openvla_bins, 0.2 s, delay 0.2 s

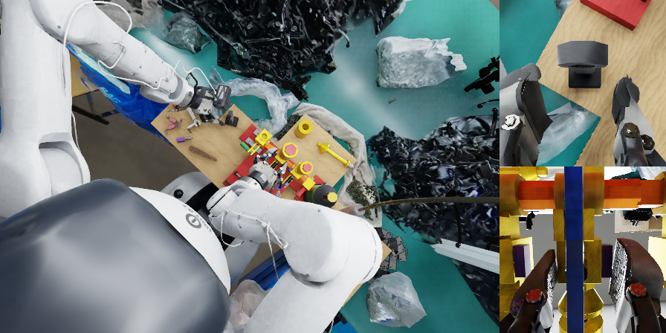R 89 -24 802, 56 -53 64, -71 -70 5, 44. L -88 -179 908, 69 24 69, -25 96 -8, 55. Camera 985, 0 -8 -100

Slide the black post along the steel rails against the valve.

128 128 128 128 128 128 0 132 130 132 127 128 127 76
